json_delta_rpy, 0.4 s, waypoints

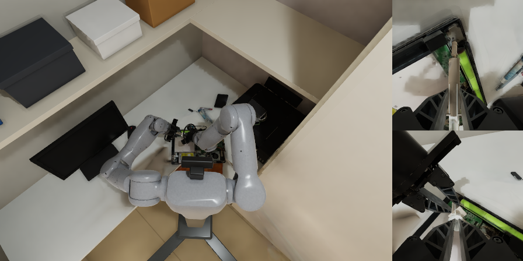R 403 81 120, 49 50 -72, 64 -76 -10, 4. L 428 112 76, 19 -49 -85, 89 -29 36, 13. Camera -196 -3 1317, 47 2 -88, 4 -100 0

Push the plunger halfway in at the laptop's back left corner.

{"right": {"position": {"x": 2.9, "y": 3.8, "z": -3.7}, "rotation": {"roll": -0.1, "pitch": 0.0, "yaw": 0.0}, "grip": 0.03}, "left": {"position": {"x": 0.7, "y": 1.3, "z": 1.0}, "grip": 0.00}}
